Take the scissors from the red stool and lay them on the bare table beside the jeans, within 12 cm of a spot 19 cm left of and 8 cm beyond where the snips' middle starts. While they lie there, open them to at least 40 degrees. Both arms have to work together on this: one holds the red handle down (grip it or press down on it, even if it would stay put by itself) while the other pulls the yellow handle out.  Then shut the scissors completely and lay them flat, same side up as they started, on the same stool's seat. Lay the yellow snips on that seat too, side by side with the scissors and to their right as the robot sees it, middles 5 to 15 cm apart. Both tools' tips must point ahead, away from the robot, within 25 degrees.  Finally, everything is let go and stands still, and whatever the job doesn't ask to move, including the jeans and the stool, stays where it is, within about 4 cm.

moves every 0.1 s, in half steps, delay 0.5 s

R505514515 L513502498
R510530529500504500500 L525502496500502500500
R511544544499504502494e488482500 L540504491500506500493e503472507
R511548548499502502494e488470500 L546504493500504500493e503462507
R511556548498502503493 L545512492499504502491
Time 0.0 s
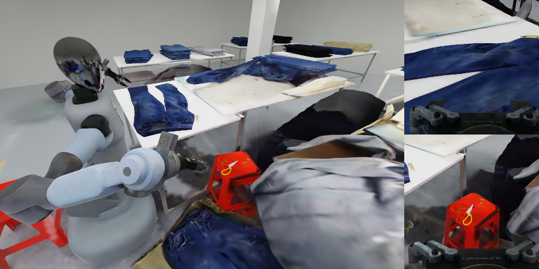C533 R497611377540557572588498452103e382603325 L347615619581559505505501400104e252603540

R512554551498504503500 L548508489499506502495
R512552554499504502495 L549508492499506502493e510476518
R511550556499502502500e507476500 L550506490500506500495e509474517
R512550554499502502495e510468499 L547510491501504503493
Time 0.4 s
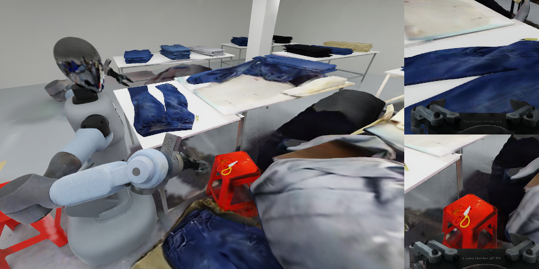C533 R500617383543556571586498450100e381602325 L353615619582558504504501400100e253601541

R512556551498502503500 L550508490500504500495
R511554553498504503494 L550506490500506500493
R512552554 L549506492500506500495
R511550556499502502494 L552504491500504500493
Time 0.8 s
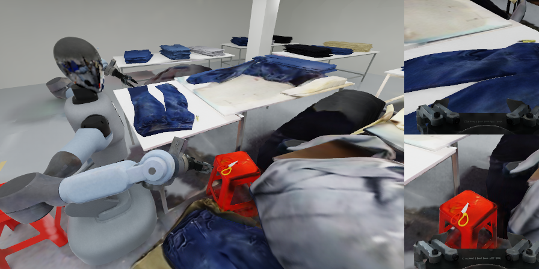C533 R504627392545557569584499446094e382601325 L362616618582558501501501400092e254597544

R512550554499504502500e530490501 L550504490500504500495
R511548553500504500495e531488502 L548504489500506500493
R509554552499502502500 L550504490500506500495
R509554552500502504495 L550504490500504500493
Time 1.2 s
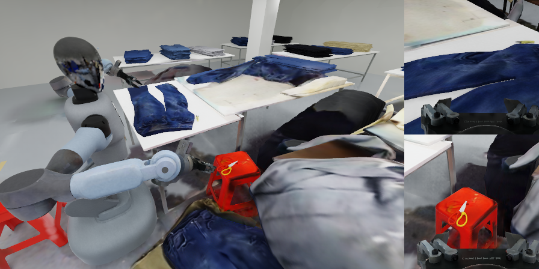C533 R508638402547559566582499443088e386598325 L372618616581558499498501400084e257596548

R511552553501504503500 L550504490500504500495
R512552551499504502494 L549504492500504500493
R511552553499502502500 L550504490498506499495
R513550552499502502495 L550504490498506499492
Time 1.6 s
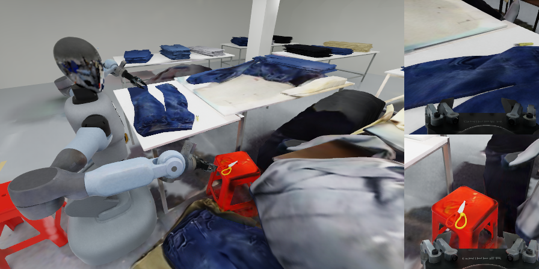C533 R511648412549559564580498440082e392597326 L382619615581558497495501400076e261597554

R513552549499504502500 L547506495500504500494
R513552549499504502495 L547506495500504500493
R510554550498504503500 L548508494500504500495
R514552548499504502494 L548508494499504502493
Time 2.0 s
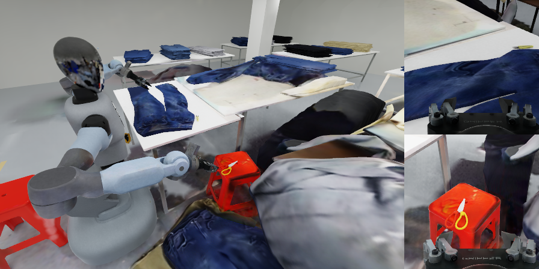C533 R516659424551560562578499437075e403597327 L393620613581558494492501400068e266598561

R515552546499504502500 L546508493497504501495
R517554542499506502494 L547506495500502500493
R516552544499506502500 L546506497500502500495
R516554544498504503495 L548506494500504500493
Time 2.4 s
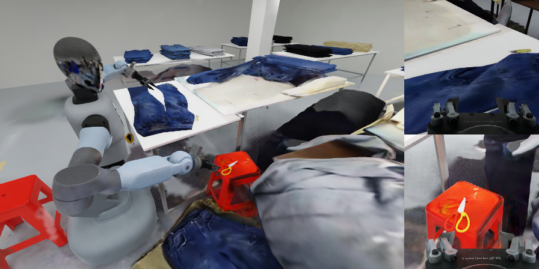C533 R519670434553561560575499434070e415598331 L403620612581558491488501401059e272598566

R517554545499504502500 L547508495500504500495
R518552543499506502495 L547508495500504500493
R515556541498506503500 L547508495499504502495
R518552543499504502495 L547508495499504502493
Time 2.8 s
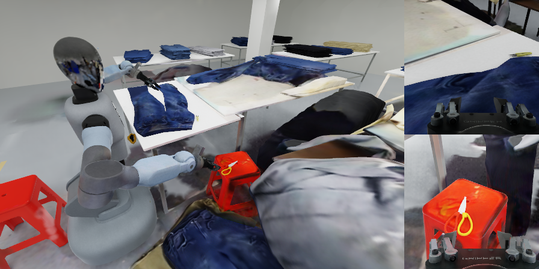C533 R522678443555561558573499432064e426599336 L411621611581558490486501401053e277599571

R519554542497504501500e563498558 L549506496498504499495
R519554542497506501494e563494563 L548506498498502499493
R521546543 L547508495500504500495
R522548541497506501494 L548508494500504500492
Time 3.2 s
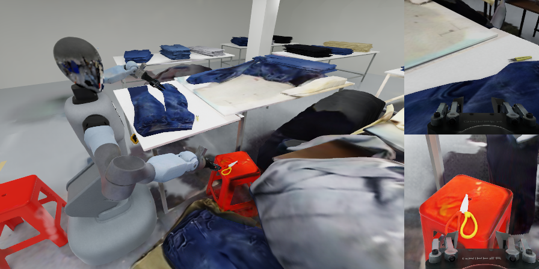C533 R525688453556562555570500429059e439601344 L421622609581558487483501401045e284600576

R521552538497508501500 L547508495500504500494
R511532525 L527506497
R513526517e525496540 L522504499499502502495e519488507
R517528519500504500500e530494548 L525502501e521484508
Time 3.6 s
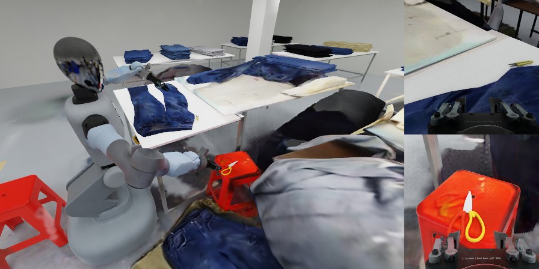C533 R529699463557562553568500427053e451602356 L431623608580558484480501402037e292601581

R511526528 L529500498
R511518513 L519498500
R509518508497504501495 L516500500
R508516510499504502495e515496530 L513500501501502498500
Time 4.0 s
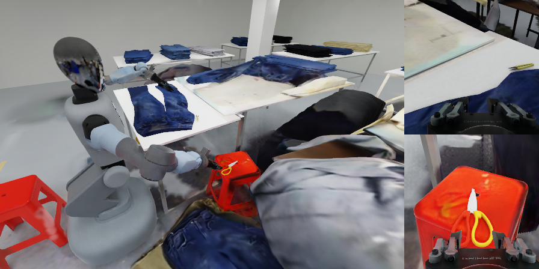C533 R531707470558563551566500425049e459605366 L439625607580558482478500402030e299601584

R505512515e515492530 L512500500
R508508507 L509502501
R509508505 L509504501
R506508506 L509504501
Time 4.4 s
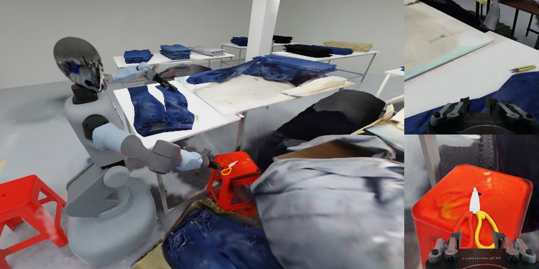C533 R534712474559564549564500423047e463605374 L443625606579558482477500403027e303600585

R504508505 L507504500e506486501
R505508508e509492524 L507504500e506484501
R503506507e511488525 L505500503
R503500502 L504496500
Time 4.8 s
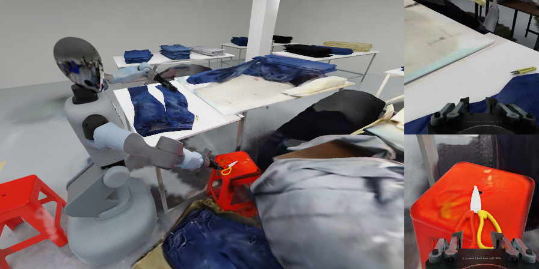C533 R534714477559564549564500423044e465605378 L445625606580558481476501403027e304599585

R504498498
hold
hold
hold
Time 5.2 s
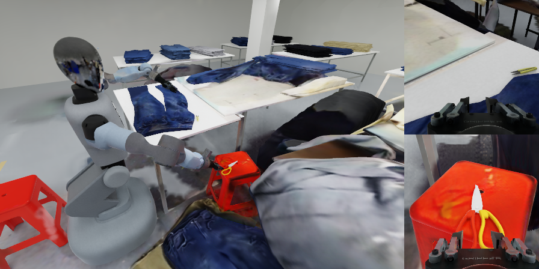C533 R535716479559564549564500423044e467604381 L446626606579558481476501403027e305598586

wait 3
R509512505
R514524508
R515530509
R517528507
R515522506e510504534
R510518506e509498531
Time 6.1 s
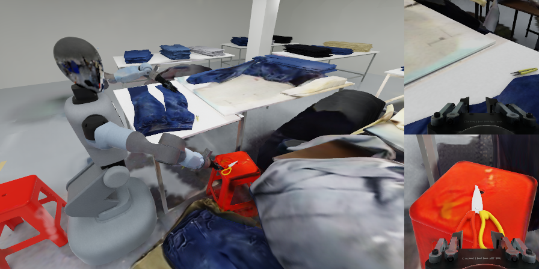C533 R535716478559564549564500423044e467604383 L447625606579558481476501403027e305598586

R510514503
R508512502
R504514500
R501512503
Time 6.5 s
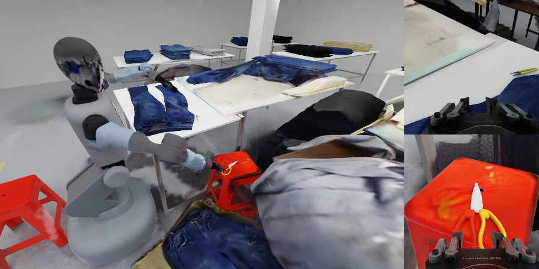C533 R538721480559564549564500423044e468607387 L447625606579558481476501403027e305598586

R501510503e506496522
R501512503e506494525
R501508503
R501504498498500499460
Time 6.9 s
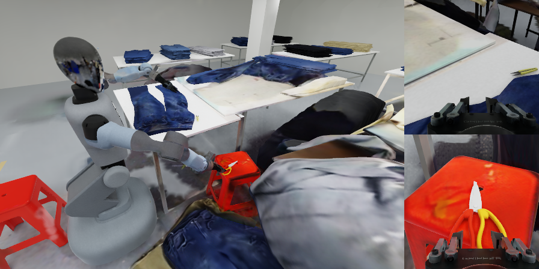C533 R540724481559564549564500423044e470607392 L447625606579558481476501403027e305598586

R500502500498500499460
R499502502500500500467
R497502501500500500479
R497502501500500500479
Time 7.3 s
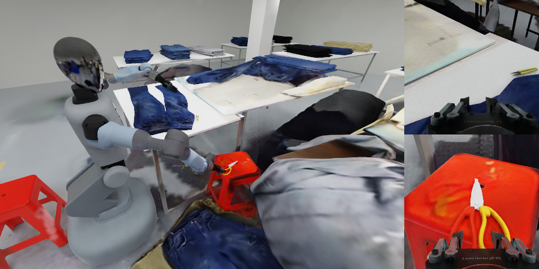C533 R540726482559564549564500423044e470607395 L447625606579558481476501403027e305598586

R497502501500500500479
hold
hold
hold
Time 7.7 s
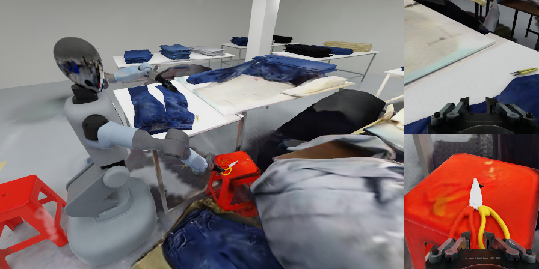C533 R541726481560564549564500423021e470606394 L447625606579558481476501403027e305598586

hold
R498472492
R496444484
R505448487
R502448501501498498490
R495438504500494500490
R502418504
R498420511501496498490
R493424519501494498490 Le500486500
R495422520503494499490 Le500484500
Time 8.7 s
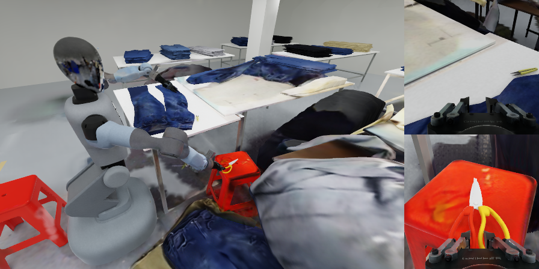C533 R540719479559564549564499423021e469601390 L447625606579558481476501403027e305598586

R498450511
R498450511501496498490
R495438513500494500490
R499418521503494499490e483480469
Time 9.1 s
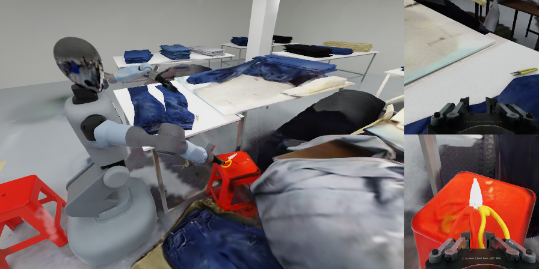C533 R538703481557564551567499426021e467593384 L447625605579558481476500403027e305597586

R502446513e488492477
R499448513501496498490
R495438513500494500490
R498418520504494498490
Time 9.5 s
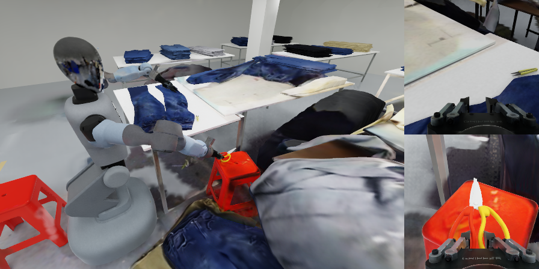C533 R537695483555565553570499428021e466588381 L447625606579558481477501403027e305596586

R500446512 Le501486498
R496450514503496499490 Le501484498
R493440517500496500490
R497418524501494498490
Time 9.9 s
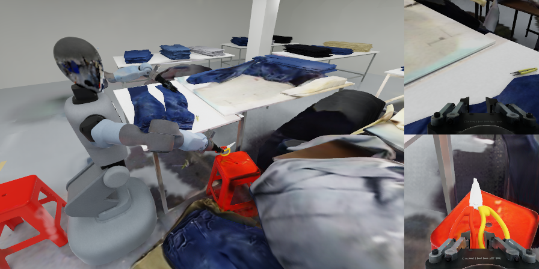C533 R535682486552565555573499431021e463584376 L447625606579558481476501403027e305595585

R499444518
R497450521503496499490e496498495
R487448530502496501490e498494499
R487430541504494498490
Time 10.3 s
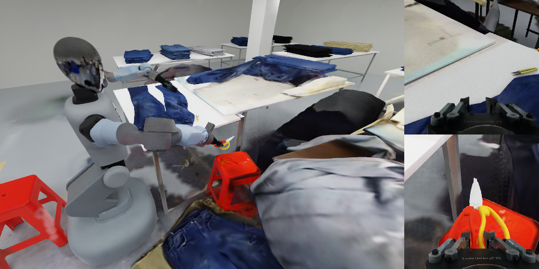C533 R534673488551565556575500433021e461581374 L447625606580558481477501403027e305594585

R483436548501492498490
R480442553501494498490 Le503486499
R489458538 Le501484498
R487468537503496499490
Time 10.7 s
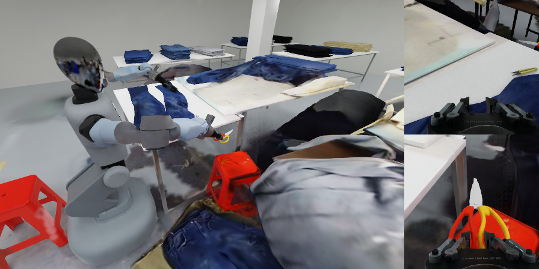C533 R533662492549565558577500436021e460578374 L447625606579558481477501403027e305594585

R481472547502494501490
R479468562501494498490
R482474561501496498490
R479482562501496498490
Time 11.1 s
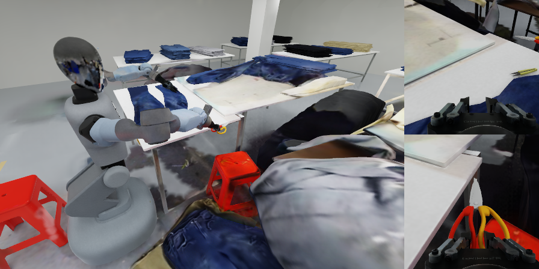C533 R529651502546565561580499440021e461574377 L447625606580558481476501403027e305593585

R480488560501496498490
R478490561503496499490
R479492562503496499490
R479494562 Le503486499
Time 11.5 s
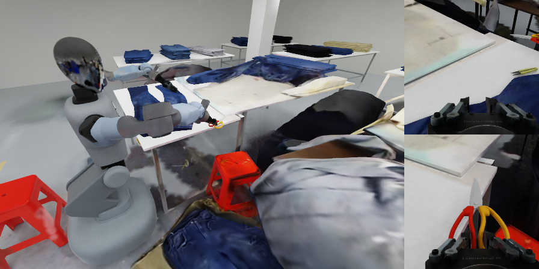C533 R524647512544565563582500443021e463572384 L447625606579558481476501403027e305592585

R479492562500498500490 Le503484499
R479490562500496500490
R482490561501496498490
R482492561501496498490
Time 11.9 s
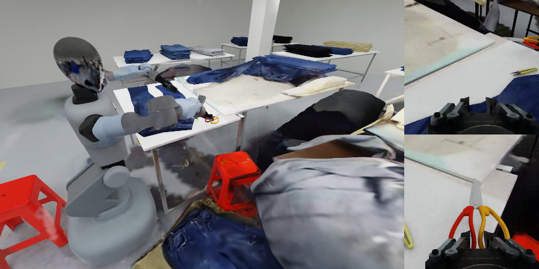C533 R518646525541564564584500446021e465570393 L447625606579558481477501403027e304592585

R481492563
R481492563503498499490
R481492563503496499490
R482492561
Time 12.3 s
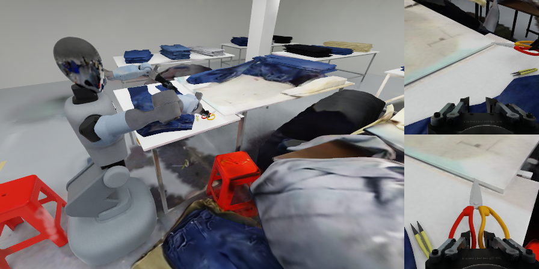C533 R512646538539565565586500449021e466569405 L447625606580558481476501403027e304590585

R481490563502496501490 Le503486499
R478490564 Le503484499
R484492563501498498490
R481492563501496498490 L511506493499510502500
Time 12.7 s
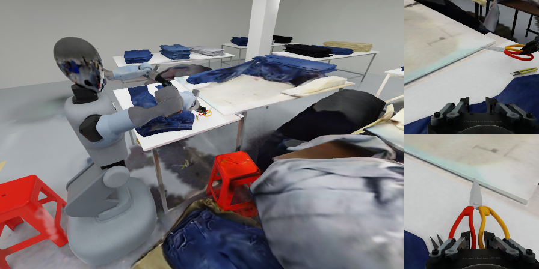C533 R506646551537565567588499452021e467569416 L447625606579558481477501403027e304590585

R482492561 L524516484500516504500
R485498561502498501490 L533522480503520507500
R482506561503496499490e495530548 L536524475503524507500
R490522545e500538535 L538526476503526507500
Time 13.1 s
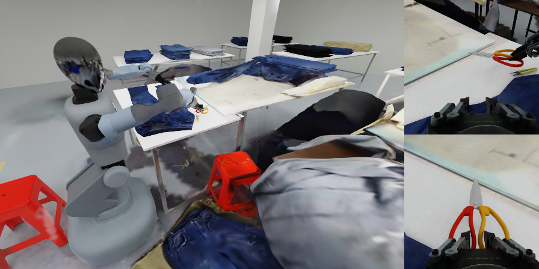C533 R500646564535565568589500455021e466570427 L447625606579558481476501403027e305588585

R495536532 L538526479505526508500
R502534515 L537526480505526508500
R507528504 L537524480505526508500
R512518500 L538526483505524508500
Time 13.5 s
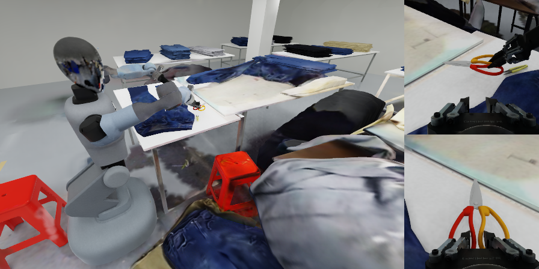C533 R494647579532564569591499458021e464573439 L453628600574560469461501408027e316584587

R507510500e507522497 L538522483506524506500
R506500501500500500523e508520495 L537522485506524506500
R505500499501500503523 L535518488506522506500
R507498500502500501519 L523510497506514506500
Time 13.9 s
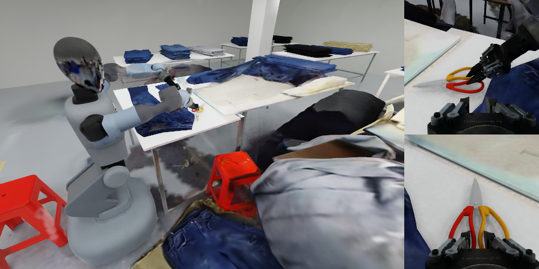C533 R492654583532564570591500458021e464578444 L461632594565563458444501417027e331581587

R507490497500502500506 L518504501505510503500
R507484497 L516502500506510501500
R504480498 L516504496505510503500
R504484498 L512498500503506502500
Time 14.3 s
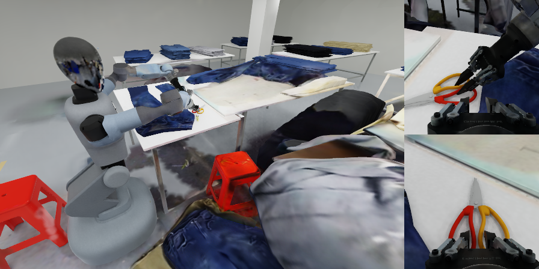C533 R492656583532564570591500459030e465582444 L469637587552567447429500430027e349581585

R504486498e505504491 L508496507504504500500
R502484497e505504491 L505494508
R502486497 L506494506504502500500
R501488498 L502496504504504500500e519482488
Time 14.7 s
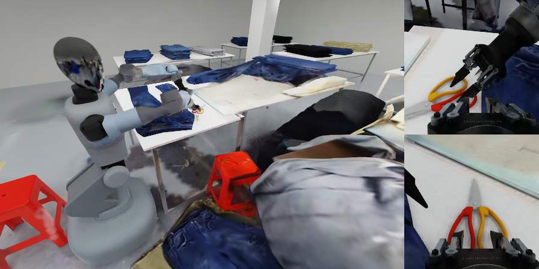C533 R493654582532565569591500458043e465582443 L473640584544569443422499438027e361582582

R504484498 L504494505e520482486
R502482497 L501496510506502501500
R504488498 L501488510
R503492499 L499490509
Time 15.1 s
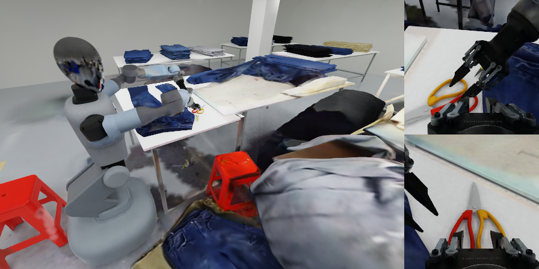C533 R493652582532565569591500458043e465581442 L475640583543570443420499439027e366582581

R503496499 L498492508
R503496499 L498492508
R503496499 L498492508
R503496499 L498492508
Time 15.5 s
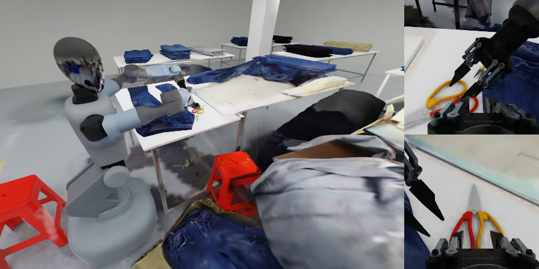C533 R492650582532564569591500458043e465581442 L476641583542570442419499441027e368582579

R503496499 L499490506
R503498499 L501494503
hold
hold
hold
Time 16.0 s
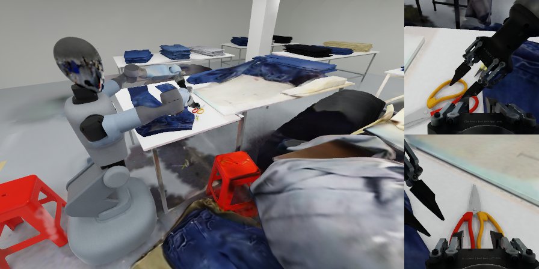C533 R492650582532564569591500458043e465581442 L476641583541570442419499441027e368582579

hold
hold
hold
R505500491500510500500
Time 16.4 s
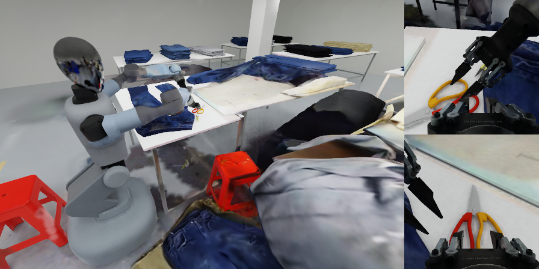C533 R493650582532564569591500458043e465580442 L476640584542571443419500441027e368581579

R509498485501520498500
R504500481501526498491 L503514495
R502504478500530500491 L504528489
R499506478499530502489 L505544480
R502504478500532500493e499524518 L503552479
R505504480500530500491e498530520 L504552477
R500510484501526503494 L503546479
R504506489502520501500 L502536485
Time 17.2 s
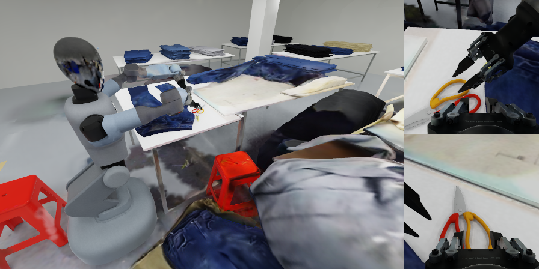C533 R496649577545564563582499443038e465581442 L477641583542571444419501441027e368581579

R507512500500510500500 L502528489e511506497
R510520503 L502524492e512504495
R510522503500504500500e500528507 L501522491
R510518503e501530505 L502516492
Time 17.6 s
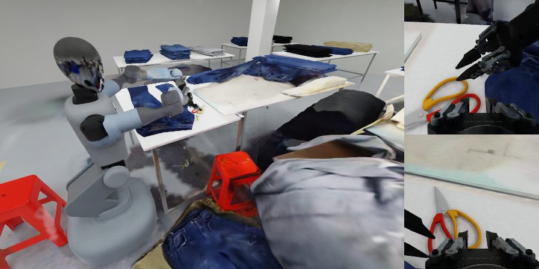C533 R498650572558564551566499425027e464584446 L479650579542571444419501441027e368583579

R504516505 L500516493
R503508502 L499512495
R501508503 L499510495
R501512503 L500512496
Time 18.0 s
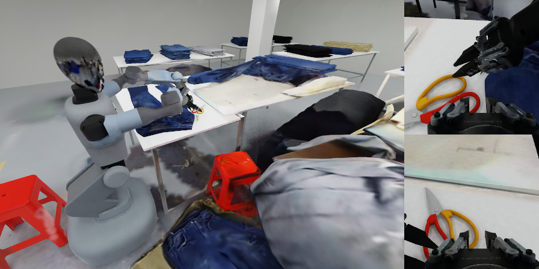C533 R499652571562564547561499421025e464586449 L480654577542571443419501441027e369584579

R501514503 L499516495
R502514501e502526501 L499516497
R499510502500500500474e502522501 L497510498499502502473
R498508499499502502474 L498506499499502502473
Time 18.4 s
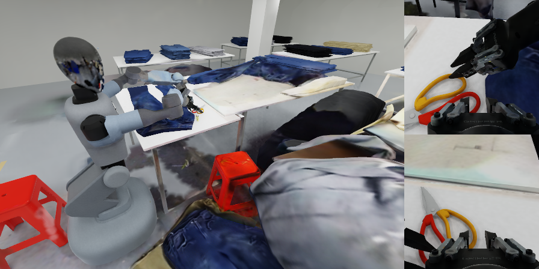C533 R501654572562564546560500420025e464590449 L480656577542571443419501441027e370585579

R501502498500502500485 L499506502500500500484
R497502501500500500491 L499504509500498500489
R496502502500498500492 L498504511502498501490
R496502502500498500492 L498504511502498501490
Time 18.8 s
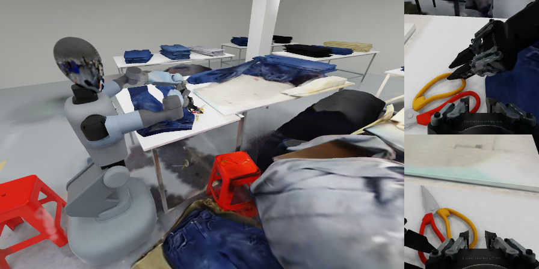C533 R501655572562563546560499420020e464592450 L481657576542571443419501441021e370585579

R497502501 L499504509
R496502500 L499504509
R496502500 L499504509
R496502500 L499504509
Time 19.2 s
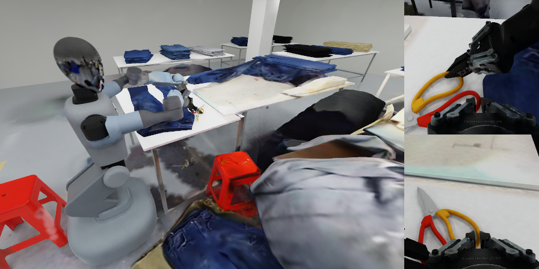C533 R501656572562563546560500420008e464593450 L480658575540571442418500443011e371586579

R497502501 L499504509
R497502501 L499504509
R496502500 L499504509
R496502500 L499504509
R497502501 L499506509
R497502501 L499508509
R506502501499490502492 L499508509
R514504504499478502492 L499506509
R523502504500470500492 L499506509
R524502507498468499492e516506458 L499506509
R523504509498466499492e513504466 L499506509
R523504512501466503492 L499508509
